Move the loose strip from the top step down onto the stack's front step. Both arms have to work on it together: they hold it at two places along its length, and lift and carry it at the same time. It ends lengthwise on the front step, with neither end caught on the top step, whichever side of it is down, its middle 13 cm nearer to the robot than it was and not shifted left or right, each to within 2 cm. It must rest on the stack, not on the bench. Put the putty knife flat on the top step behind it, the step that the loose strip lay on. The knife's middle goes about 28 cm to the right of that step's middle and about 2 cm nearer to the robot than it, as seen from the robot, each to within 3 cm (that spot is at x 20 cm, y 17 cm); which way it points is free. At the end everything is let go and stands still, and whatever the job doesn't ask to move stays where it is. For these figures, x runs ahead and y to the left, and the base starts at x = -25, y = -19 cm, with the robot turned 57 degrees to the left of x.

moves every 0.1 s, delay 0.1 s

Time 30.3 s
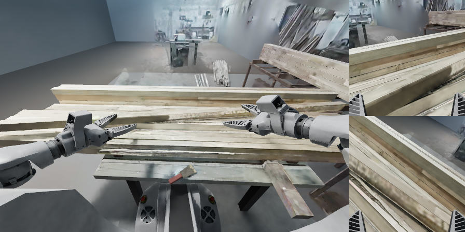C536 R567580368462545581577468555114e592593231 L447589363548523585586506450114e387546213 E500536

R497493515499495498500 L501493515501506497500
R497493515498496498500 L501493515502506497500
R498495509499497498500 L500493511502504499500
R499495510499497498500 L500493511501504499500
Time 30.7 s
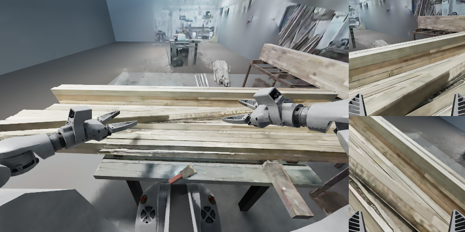C536 R567578373459548577573467560114e599591242 L447588367555521581582505443114e385547221 E500536

R497496512498496498500 L502494512500505499500
R497494515497496497500 L501493515501506499500
R499494515497496497500 L502492515501507499500
R500493516498496497500 L501491516501507499500
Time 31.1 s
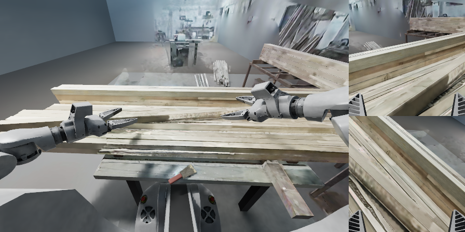C536 R566577378456552574569467564114e604588250 L448587371562520576577504437114e383546228 E500536

R499494513498497498500 L500491514501505499500
R499495513497497497500e520481522 L500491515501505501500
R499497514496497496500e523476525 L501492515500507501500
R504496516496497495500 L501489517500508502500
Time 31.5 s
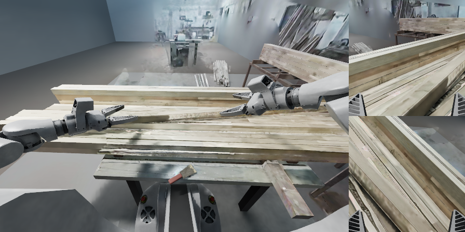C536 R564576383454557569564468569114e610582259 L448587376568520570571503430114e382545238 E500536

R504494517496497496500 L500488518500508502500
R503494513497498497500 L499488515501506501500
R503495513496498496500 L498486515500506503495
R501499513494497496500e517468526 L501489515499508505495e502497527
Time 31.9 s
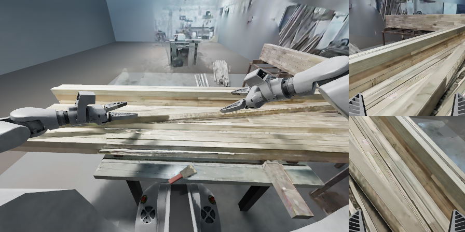C536 R565576388455563563559468574114e616574269 L449586380575524562563504423113e381541249 E500536

R504495516494498495500e518462529 L499487518499509507500e503499531
R509492514497500496500 L499485515500505504500
R508491514496499496495 L498484514499505506500
R503499512492497495495 L500495510496509511500
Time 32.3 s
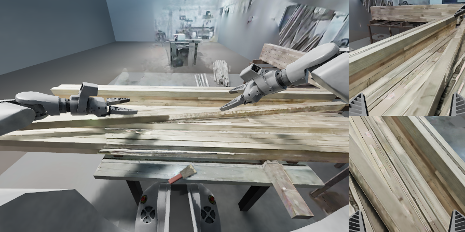C536 R565578393456571556555472579113e620563278 L449585384579532553554505416109e382540260 E500536

R506491512496498496500 L498487513499506508500
R508486515497498496500e507469519 L497480514500505508500
R506498512493497494500e505465523 L499495506496507513500
R512488517494497493500 L499489509496507515500
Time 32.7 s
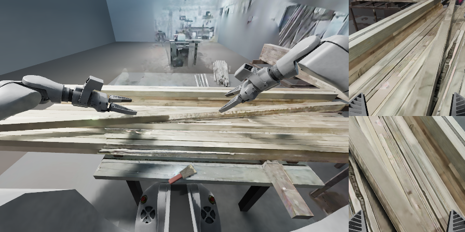C536 R564582395458579544549479585109e621554287 L449586386578547542544507410109e383536270 E500536

R509486517495495493500 L499485509497507515500
R506489515494494493500 L499487506496507515495
R505491512493494493500e491467528 L499488505497506515495
R502489510497496496500e498471515 L501487506499503508500e504478515
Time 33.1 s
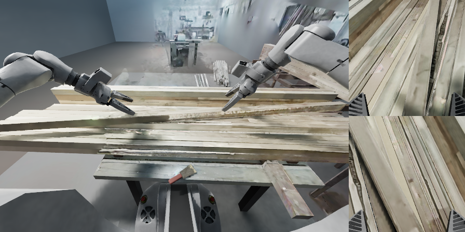C536 R567584399465589530541485590109e618544297 L447586387568567529532508406106e386530281 E500536

R505482511499496496500 L500488504499503509500e503470514
R507494506495494493500 L496491502498504513500
R502491506497495495500 L497484506501503509500
R502481510499495496500 L497482507501502509500
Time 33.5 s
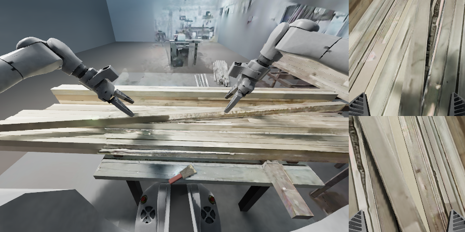C536 R569585400470593521533490594109e617533303 L447586386559578522526508404105e388520288 E500536

R504494503496493494500 L497495500497503513500
R503488507499495496500 L499486505500502509500
R501485507499495496495 L500479508502502508500
R503496501496494495495e490471509 L498494500498502511500
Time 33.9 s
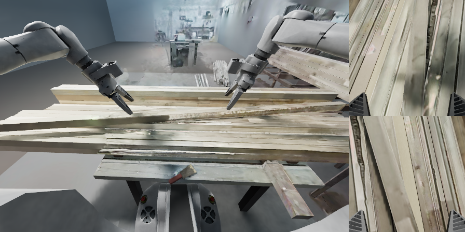C536 R571585401475596514525493596107e614523307 L446586386548586517521507403105e391509293 E500536

R501489506499494495500 L499490503499503511500
R501487507500494495500 L499486505500503511500
R503496501497493494500 L498490503499502511500
R502493502497493494500 L499489503499502511500
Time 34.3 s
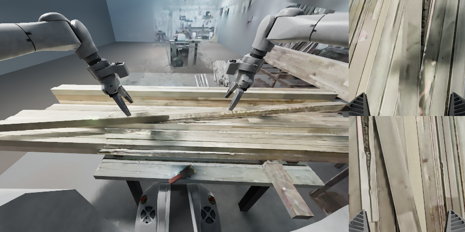C536 R572586401482598507517496599103e610514311 L445587385534593511517506402105e397499298 E500536

R501490504498492494500 L499491503499502512500
R501492503498492494500 L500491502498502512500
R501492503498492494500 L500492501498502511500
R501493502497492493500e478476509 L501491501498502511495
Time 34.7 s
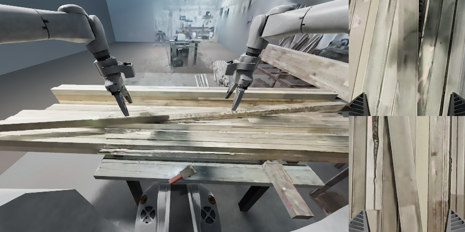C536 R574586400490600500507500600103e604506314 L443586384518598507513504401105e406489303 E500536

R502493502497492493500 L500494499497502512495
R500491504499492494500 L501494500497502511500
R498492503500495496500 L503493502499501506500e524484506
R498496501 L504495502
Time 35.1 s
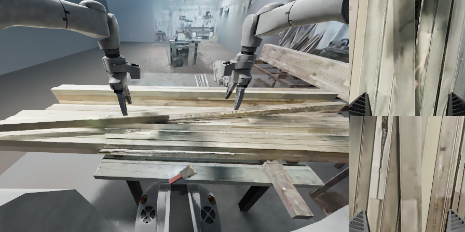C536 R575585400499600496497504600103e597499317 L443586383503600502510501401100e417482308 E500536

R499497501 L502496502
R500498500
R500498500
hold
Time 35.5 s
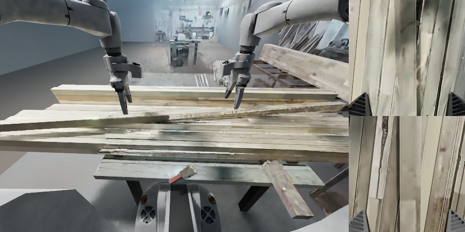C536 R575585400500600496496504600103e595498317 L443585384502600502510502401100e419480308 E500536

hold
hold
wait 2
R500506500500500500488 L500506500500500500489
R500512501500500500488 L500512500500500500489
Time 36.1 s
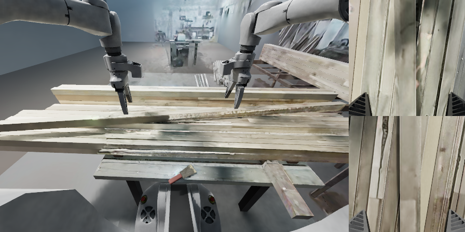C536 R575585400500600496496504600100e595498317 L443585384502600502510502401097e419480308 E500536

R500517501500500501495 L500517499499500500495
R501518501 L500518498e509499504
R501518501500500500485 L500518499499499500485e511497504
R500518501500500500485e497501502 L502510505501500501485
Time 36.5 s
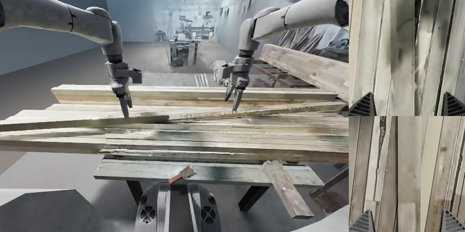C536 R575589401500600496496504600087e595500318 L443592383503600501511501401085e420481310 E500536

R501518500499500500492e496501502 L502512503501500500492
R498513504 L500516500
R498515503 L500517499e505502504
R500515501 L501514499e508499504
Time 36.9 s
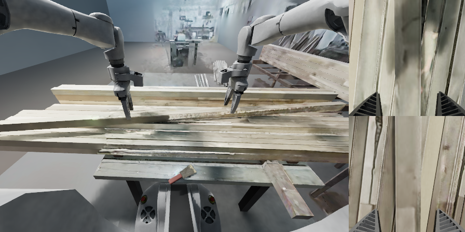C536 R575595402499600496496504600074e594501319 L443597384503600502511502401072e422482311 E500536

R500514500500500500492 L501508502501501501492
R500513501500500500492 L501508502501500500492
R500513500500500500495 L501510500500500500495
R500513501 L500511499
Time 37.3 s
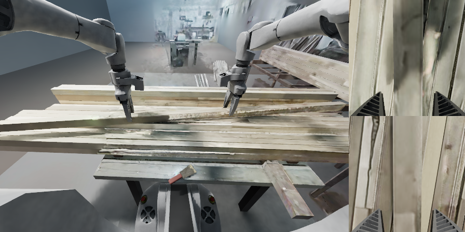C536 R575599402499600496496504600065e594503319 L444600385502600503511502401064e424482312 E500536

R500512500 L500510500
R501508499e497498501 L500506500e507499503
R501505500500500500460e497496501 L501503500499500500460e507497502
R498499504501500500460 L501498503500501500460
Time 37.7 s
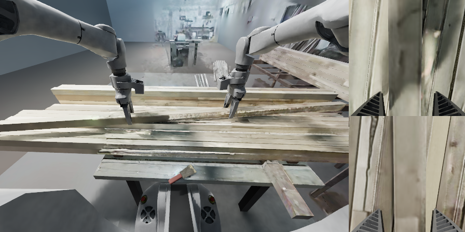C536 R575603401499600495497505600056e594504319 L443604384502600502511501401055e425483313 E500536

R499499503501500500460 L502499501500500500460
R499499501500500500460 L502500500500500500460
R499499502500500500460 L502499500500500500460
R499500501500500500460 L502499500500500500460
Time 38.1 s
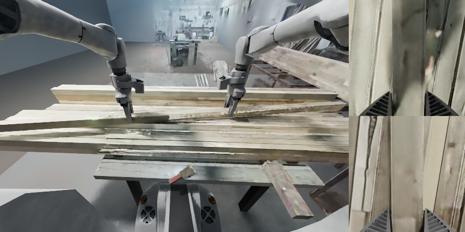C536 R575603402500600496496504600042e593503320 L443603385502600502511501401041e425483313 E500536

R499496500 L501495500
R499491500 L501490500
R499485501 L501484501
R499483501 L501482501
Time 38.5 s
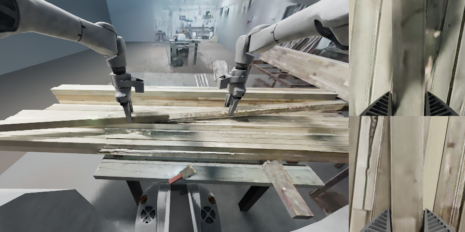C536 R575601402500600495496505600042e593503319 L443602384502600501511501401041e426482313 E500536

R499483502 L501483502
R499488502 L500489502
R498493502 L500494502e505493498
R498496501 L500497502e505494499
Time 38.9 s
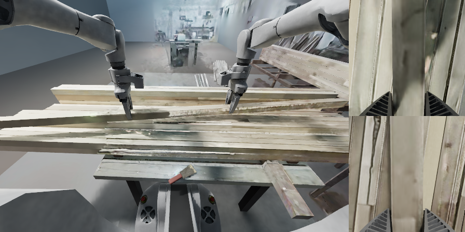C536 R575597402500600495496505600042e593501319 L444597384502600501511501401041e426480312 E500536

R498497501 L500497502
R498497501 L500498502
R498498501 L500498501
R498498501
R498499500
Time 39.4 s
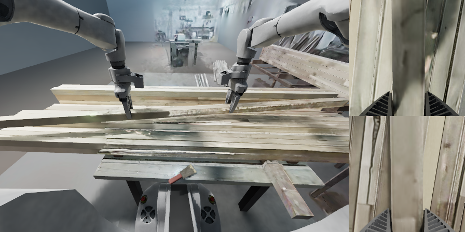C536 R575597402500600495496505600042e593501319 L444597384502600501511501401041e427479312 E500536

hold
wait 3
R499499494 L500500498501501500490
R499499488500501500490 L500499495501502499490
R500499484500502500490 L501498493
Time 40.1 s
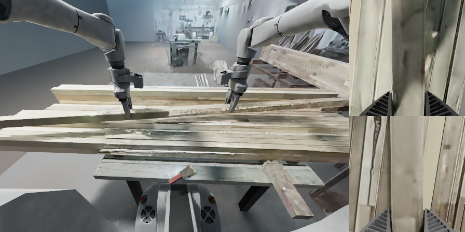C536 R575596401500600496497504600042e594499318 L443597384502600502511502401041e426478311 E500536

R500499484 L501498494500502500490
R500498487 L501498495500502500490e502492496
R500498487500501501490 L500498495501502500490
R501499486500502500490 L501497495501503500490
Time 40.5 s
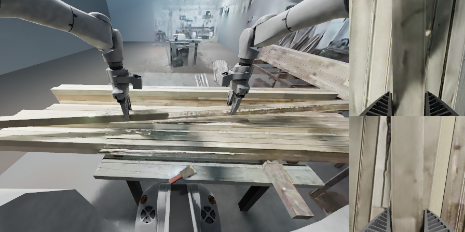C536 R575596395500600496498504600042e598493315 L443597381502600502509501400041e425477309 E500536

R501499483e506483490 L502497494
R500499484500502500490e506484489 L501498494500502500490
R500498485 L500498494500502500490
R499498484500502501490 L500498494501502500490
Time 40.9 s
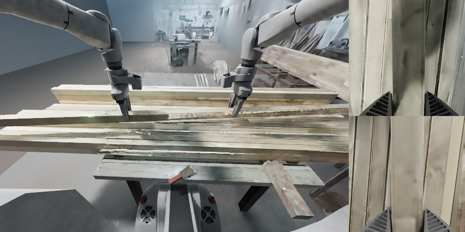C536 R575596389500600496501504600042e600488311 L443596379502600502506501400041e424475307 E500536

R499499484 L500498494501503500490e501492494
R499499486500502500490 L500498495e503492495
R501499486 L502497495
R502500485500502500490 L502498493500502500490
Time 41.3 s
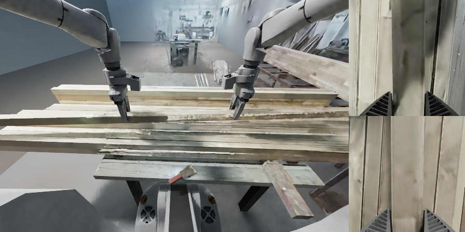C536 R575595384499600496503504600042e603484308 L442596376502600502504502400041e423472306 E500536

R501500484 L501499491
R500500484500502500490 L501499492500502500490
R500499484e512499490 L500499492
R499499484e513501490 L500499492500502500490
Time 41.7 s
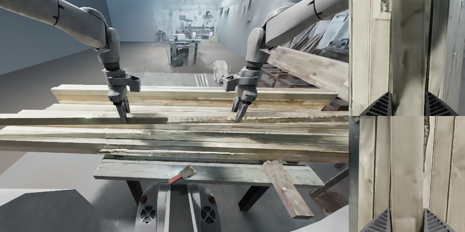C536 R575595378500600496506504600042e605481304 L442596373502600502502502400041e422471304 E500536

R499499485500501501490 L500499492
R499500487 L500499493501502500490
R499501488500501500490 L500500492
R499503485 L500501491e499494494
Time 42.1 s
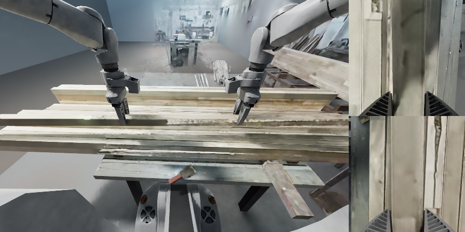C536 R575595373499600496507504600042e609480301 L442596370502600502500502400041e420470302 E500536

R500504484e511503491 L500502490e500494494
R501503484500501500490e513505490 L502501490500502500490
R500503484 L501501490
R500503485500501500490 L501502490
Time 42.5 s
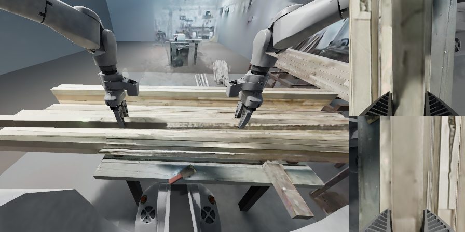C536 R574596367499600496509504600042e612481298 L442597366502600502498502400041e419468300 E500536

R500503487 L501502490
R500508489 L501507492
R500513492 L500512495
R499516493e508513500 L500515495500501500490
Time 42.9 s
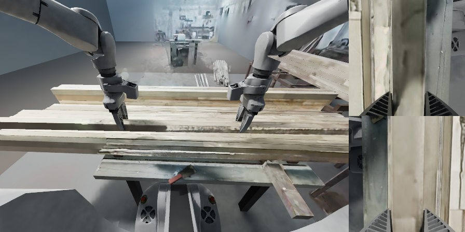C536 R575598363500600496509504599042e614481296 L442598363502600502498503400041e418468298 E500536

R499518492e508515500 L500517494
R500518493 L501516495
R500514494 L501513496
R499514496 L500513497
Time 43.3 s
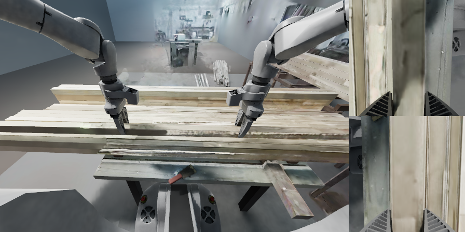C536 R575603361499600496510504599042e616485296 L442604362502600502497503400041e417470300 E500536

R499516498 L500515498
R499518498 L500517497
R499518498e504514503 L500517498
R499516499e504513502 L500515499e495511505
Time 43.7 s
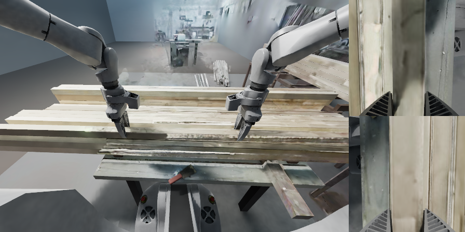C536 R575608361500600496510504599042e616487297 L442609362502600502497503400041e417473302 E500536

R499516497 L500515498e495512505
R500516498 L501515498
R500510499500500500522 L501510499500500500521
R500505500500500500522 L501504500500501500521
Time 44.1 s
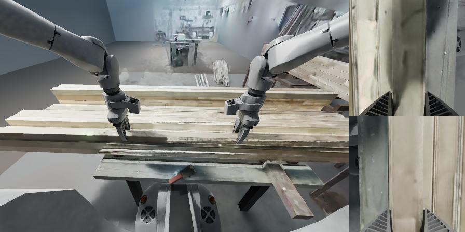C536 R574614360499600496510505599042e617491299 L442614361502600502497502400041e416476304 E500536

R500502501501500500521 L501500501500501500521
R502503499500500500505 L498501499500500500506
R502503498 L497502499
R502503498 L498502499
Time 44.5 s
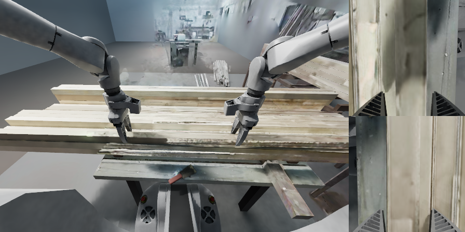C536 R574614361499600496510504599061e617491299 L442614362503600502497502400060e416476304 E500536

R502503498 L498502499
R502496498 L498496499
R501489499 L499490499
R501484501 L499486500
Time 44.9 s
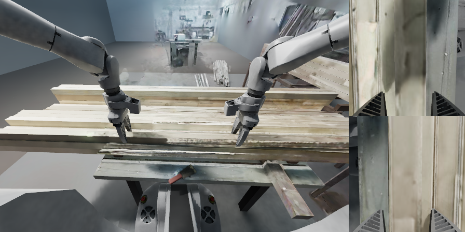C536 R574613360499600496510505599061e617491299 L442614362503600502497502400060e416476303 E500536

R501483501 L498486500
R502484501 L498486499
R500485500 L499486499500500500508
R497485498 L499486499500500500508
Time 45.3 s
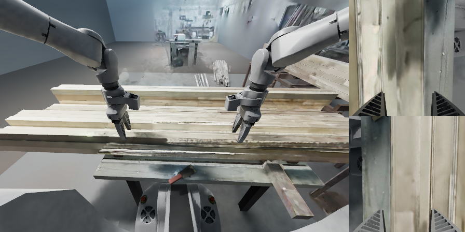C536 R574607360498600496510504599061e617488297 L442609361503600502496502400062e415473301 E500536

R495485497500499500500 L498487499500500500505
R493484498 L498487499
R492484499501498500500 L499486499
R492484498 L500486498
